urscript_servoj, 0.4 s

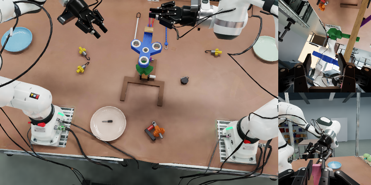R joints 40 -18 6 -135 116 132 -121, 336 8 519, 5 100 -3, 100 -5 -8, 22. L joints -8 -17 -3 -132 -55 83 -82, 292 221 427, -51 -71 -48, 86 -35 -38, 56. Camera -283 21 1153, 39 2 -92, 8 -100 1
servoj([0.6939, -0.3175, 0.1046, -2.3548, 2.0169, 2.3044, -2.1085]) # right
rq_move(192) # right
servoj([-0.1472, -0.2973, -0.0480, -2.2999, -0.9624, 1.4477, -1.4396]) # left
rq_move(92) # left

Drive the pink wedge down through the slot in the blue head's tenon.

servoj([0.6931, -0.2977, 0.1057, -2.3843, 2.0530, 2.2847, -2.1672]) # right
rq_move(255) # right
